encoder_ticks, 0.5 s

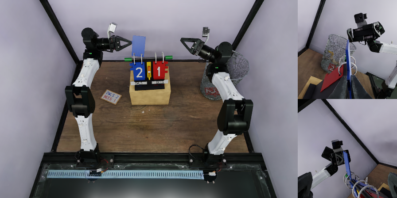R joints 0 101 84 40 -60 62, 466 -155 436, 46 87 18, 71 -23 -67, 93. L joints -4 126 118 28 85 -50, 494 109 404, 3 -100 1, -88 -2 48, 4. Camera -172 3 959, 52 1 -86, 0 -100 -1
2047,3194,3003,2502,1362,2758,93,2000,3477,3390,2367,3011,1484,4

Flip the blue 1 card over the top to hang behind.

2047,3194,3003,2502,1362,2758,93,2014,3552,3426,2411,3007,1205,2
